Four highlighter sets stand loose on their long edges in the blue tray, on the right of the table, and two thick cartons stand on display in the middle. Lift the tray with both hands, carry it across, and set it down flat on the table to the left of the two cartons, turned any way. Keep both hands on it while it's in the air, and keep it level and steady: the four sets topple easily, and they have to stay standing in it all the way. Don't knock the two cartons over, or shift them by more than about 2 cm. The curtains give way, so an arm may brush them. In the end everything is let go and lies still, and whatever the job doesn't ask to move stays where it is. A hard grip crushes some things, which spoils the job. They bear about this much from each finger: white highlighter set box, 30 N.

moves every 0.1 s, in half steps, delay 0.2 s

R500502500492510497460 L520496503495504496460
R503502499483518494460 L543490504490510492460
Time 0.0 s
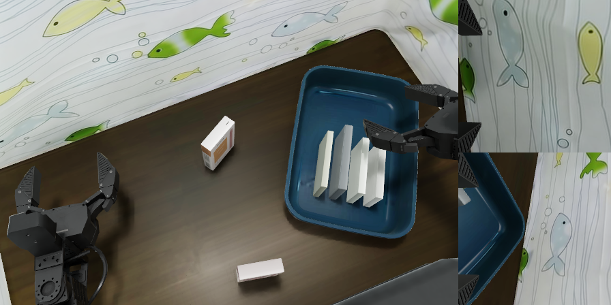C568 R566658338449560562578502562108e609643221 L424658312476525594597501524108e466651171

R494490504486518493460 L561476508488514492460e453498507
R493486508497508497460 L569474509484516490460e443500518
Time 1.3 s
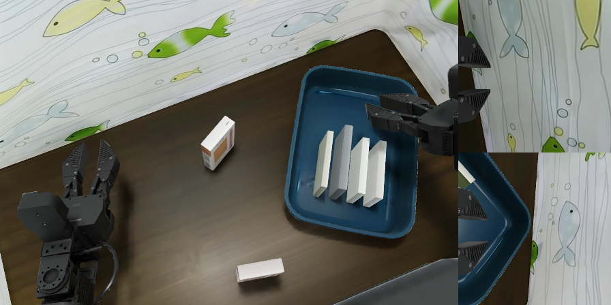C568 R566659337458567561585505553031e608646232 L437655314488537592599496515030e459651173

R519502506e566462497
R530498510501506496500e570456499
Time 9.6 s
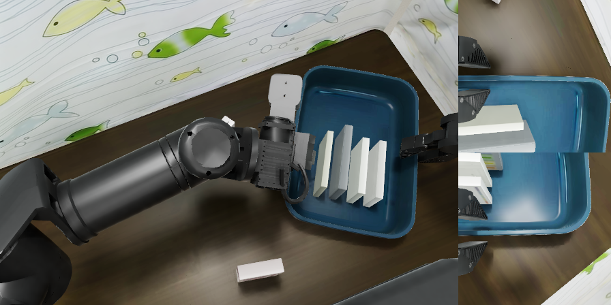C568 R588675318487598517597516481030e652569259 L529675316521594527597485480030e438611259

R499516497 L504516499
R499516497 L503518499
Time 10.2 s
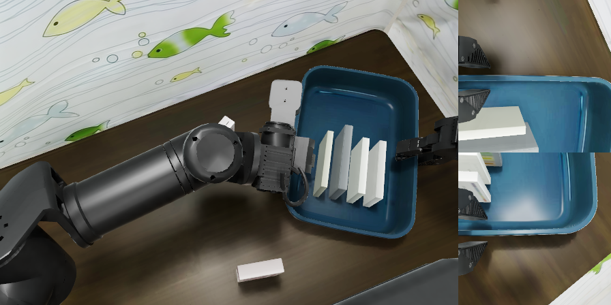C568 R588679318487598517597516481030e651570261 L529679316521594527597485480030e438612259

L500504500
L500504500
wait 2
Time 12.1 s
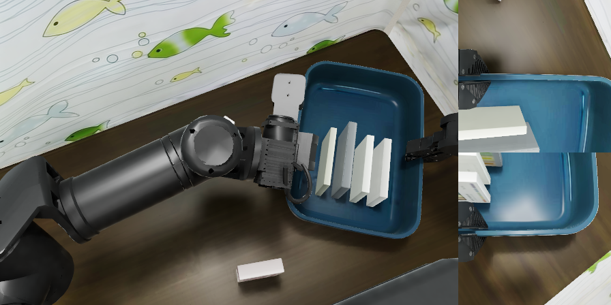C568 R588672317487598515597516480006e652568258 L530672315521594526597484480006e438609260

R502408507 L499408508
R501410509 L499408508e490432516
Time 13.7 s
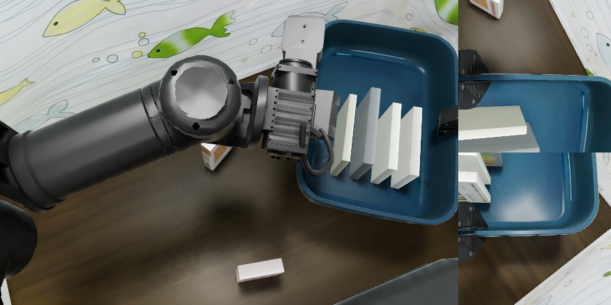C568 R587643318487598516597516480006e652562249 L529643316521594527597484480006e435589265

R463500485 L461500484e460474480
R448500480501498498494 L447500475500496500495e447472469
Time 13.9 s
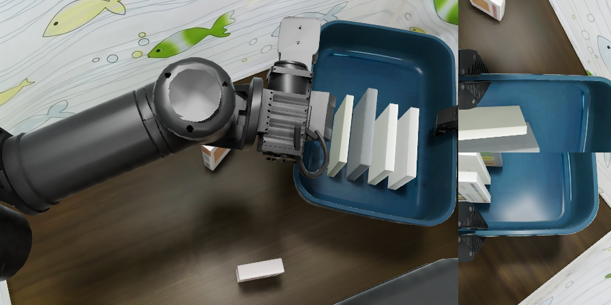C568 R585643317487598516597516480006e652562250 L527643315521594527597484480006e433589263

R438500479500496500494 L436500472
R461502484 L460502480
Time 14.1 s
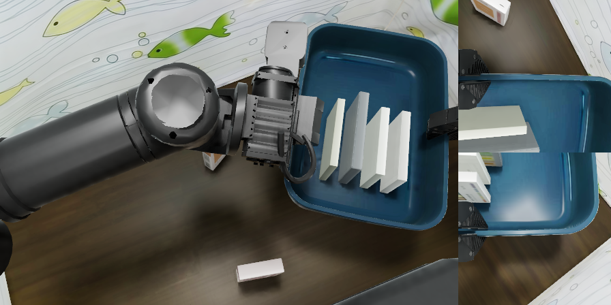C568 R581643315487598516597516480006e652563252 L523643313521594527597484480006e429587261

R462502487500494500494 L461502478500496500495
R446502484501494498494 L445500470500492500495
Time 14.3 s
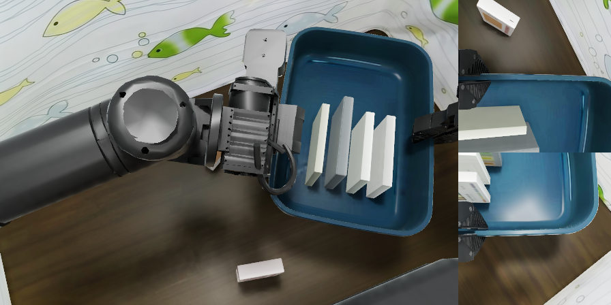C568 R575643314487598516597516482006e652564256 L517643311521594527597484482006e424586257

R439502481500492500494 L440502467500492500495e449488453
R441502482500490500494 L442502465500492500495e452486450
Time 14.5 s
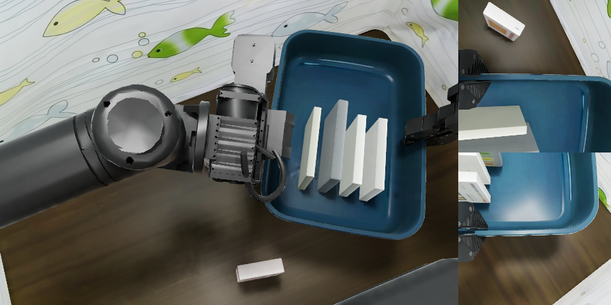C568 R571643312487598516597516484006e651566259 L513643308520594528597484483006e420586254

R436502482498490499494 L438500464499490502495
R435504480498490499494 L435502461499490502494
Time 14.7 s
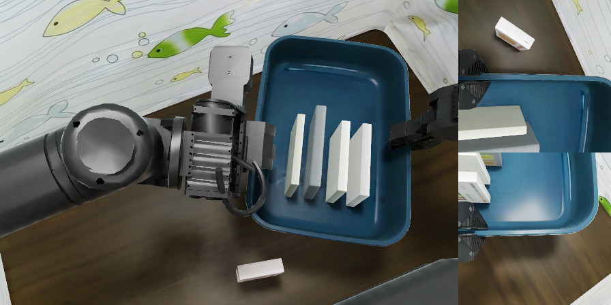C568 R565643311486598516598516486006e650569266 L507643305520594528598484486006e415585249

R458504488500492500494 L458502475500494500495
R460502488500492500494 L460500474500492500495
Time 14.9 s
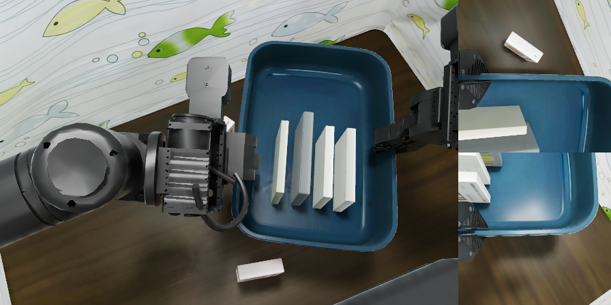C568 R558643309486598515598516490006e647572272 L501643301518594529598484490006e410584244

R448502486501490498494 L448500465500488500495
R434502484498486499494 L438502460500486500495
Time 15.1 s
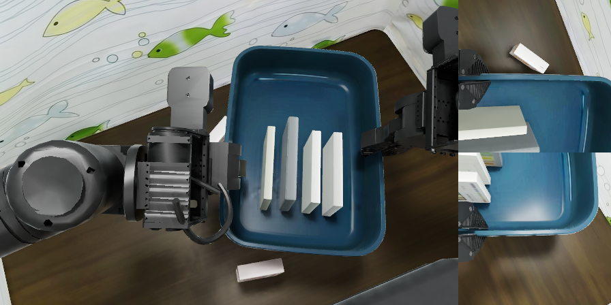C568 R554643308485598515598516493006e645576278 L496643299517594529598484492006e406584238

R460504488498492499494 L460502474500492500495
R458504488498492499494 L460500474499492502495e480488453
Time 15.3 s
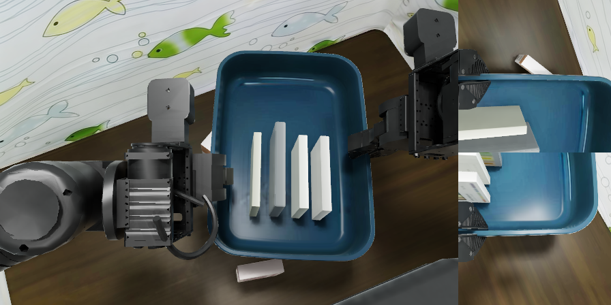C568 R547643307485598515599516497006e641579284 L491643295516594530599484497006e403584233

R446504486498488499494 L448500465499488502495e475488437
R433502485500486500494 L438500460500486500495
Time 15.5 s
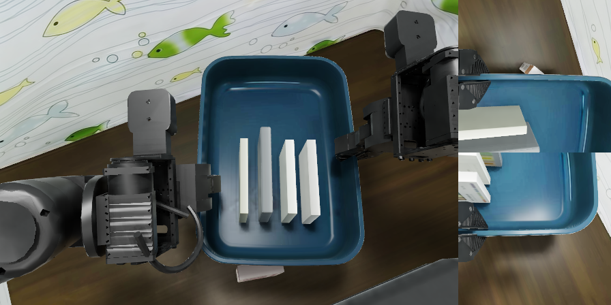C568 R543643306484598514599516500006e637583289 L486643292515594531599484500006e400584227

R459502490500492500494e456528536 L462502474500492500495
R457502489498490499494 L462502474500490500494
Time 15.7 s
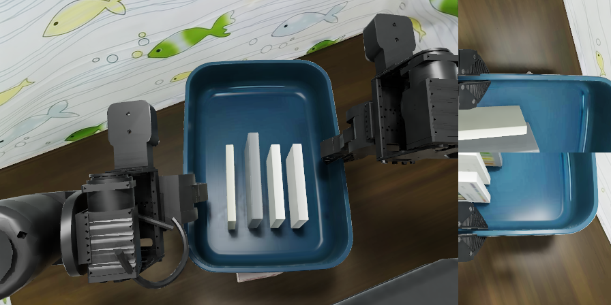C568 R537643305483598513599516505006e631587294 L481642288514594531599484504006e398583220

R443502487499486497494 L449500463500486500494
R431502485498484499494 L438500458499484502494
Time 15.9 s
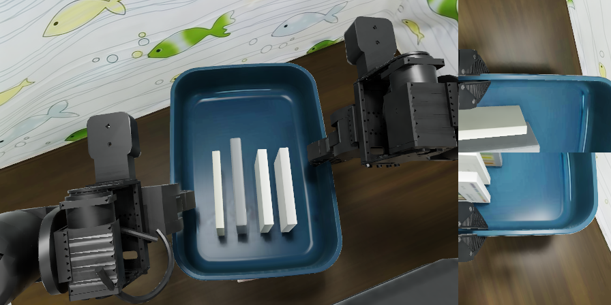C568 R532643304483598513598516508006e626590299 L477643286513594532598484508006e396583214

R461502491500492500494 L465500478499492502494
R459502490501492498494 L464500477500492500494
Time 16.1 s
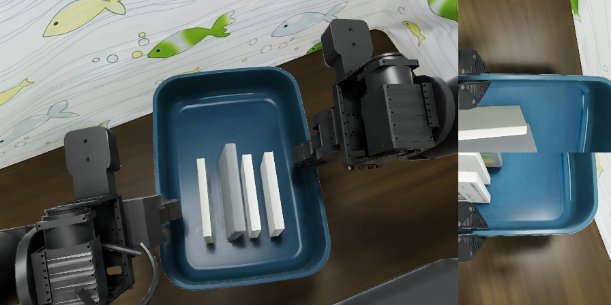C568 R525643303482598511598516513006e620591303 L471643282511594532598484513006e395583206

R441500486501488498494e437484535 L450500468500488500495
R431500487500484500494e426482536 L440500460502486501495
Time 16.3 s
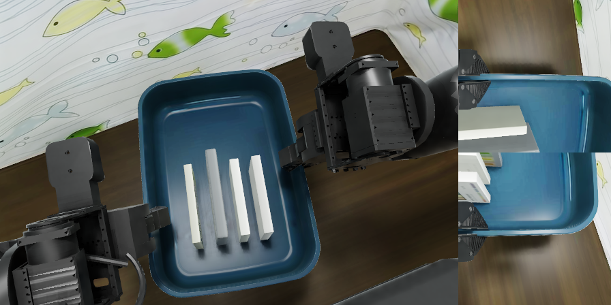C568 R521643302482598511597516516006e615591306 L467643279510594532598484516006e395583200

R460500493500490500494 L465498478502492501495
R459502490501492498494 L463500479500492500494
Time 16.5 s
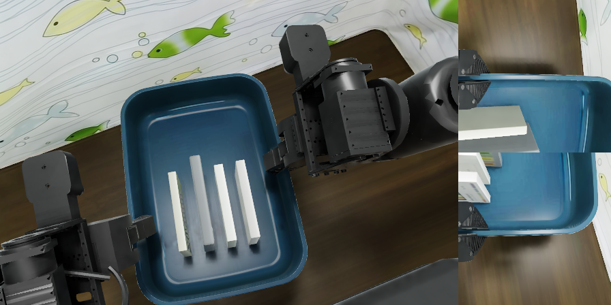C568 R514643301482598510597516520006e609590309 L462643275509594533597484520006e395583192

R444502485501490498494 L449500470500490500494
R430502482500488500494e426474523 L441500463499486502494
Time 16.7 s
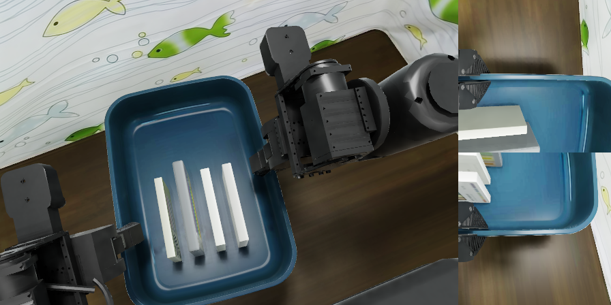C568 R510643300481598510596516524006e603589311 L458643273508594533596484523006e396583185

R459502490500492500494e457460515 L465498479499492502494
R459500490501494498494 L464500481500494500495
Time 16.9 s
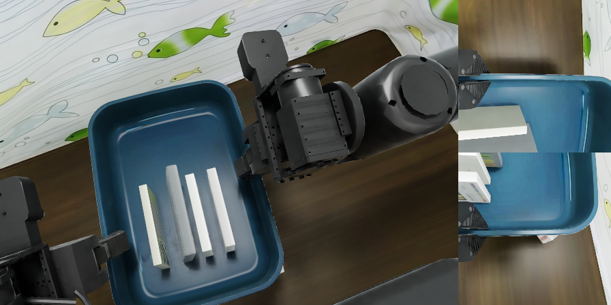C568 R503643298481598509595516527006e597589313 L453643269506594533595484527006e397582178

R444504485501492498494 L448502472500492500495
R431506480500490500494 L438504466500490500495
